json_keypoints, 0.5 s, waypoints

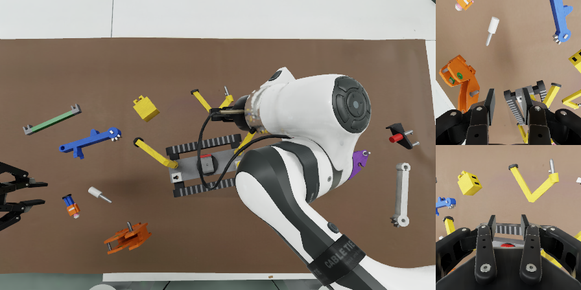R 606 -12 188, 20 45 -87, 14 -89 -43, 40. L 416 382 262, 2 -32 -95, 99 -14 7, 34. Camera 462 0 748, 11 0 -99, 0 -100 0
{"right": {"points": [581.6, -66.2, 292.4, 601.5, 14.6, 200.9, 609.7, -38.9, 175.1]}, "left": {"points": [414.0, 421.1, 375.5, 443.1, 378.4, 263.8, 389.4, 386.2, 260.1]}}

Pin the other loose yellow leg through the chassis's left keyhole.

{"right": {"points": [620.7, -21.3, 246.7, 634.7, 37.5, 138.9, 663.0, -14.6, 130.7]}, "left": {"points": [414.0, 421.1, 375.5, 443.3, 378.5, 263.9, 389.5, 386.3, 260.1]}}
